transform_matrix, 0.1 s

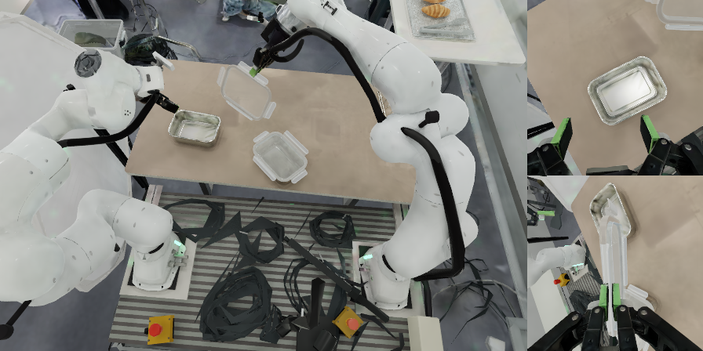R 504 107 274, -35 57 -74, 68 -39 -62, 3. L 407 391 215, 46 -17 -87, -53 -84 -11, 81. Camera -230 25 991, 45 3 -89, 8 -100 1
right matrix: 0.642 0.682 -0.350 0.504 0.722 -0.385 0.575 0.107 0.257 -0.622 -0.740 0.274; gripper: 0.003
left matrix: 0.713 -0.530 0.458 0.407 -0.514 -0.840 -0.172 0.391 0.476 -0.113 -0.872 0.215; gripper: 0.081

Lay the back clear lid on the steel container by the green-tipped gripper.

right matrix: 0.681 0.639 -0.356 0.494 0.690 -0.399 0.604 0.143 0.244 -0.657 -0.713 0.272; gripper: 0.000
left matrix: 0.714 -0.531 0.456 0.403 -0.516 -0.840 -0.171 0.400 0.474 -0.113 -0.873 0.222
